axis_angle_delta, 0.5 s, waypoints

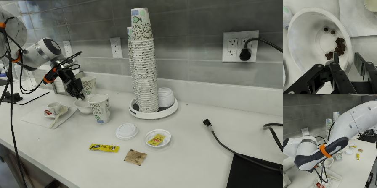R 626 338 53, 5 -53 -85, -12 84 -53, 33. Camera 204 -512 417, 66 64 -39, 65 -75 -12

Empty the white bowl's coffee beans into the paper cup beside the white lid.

position: -0.1 -0.8 -1.6; rotation: 0.62 -0.67 -0.41 1.6; gripper: 3.3
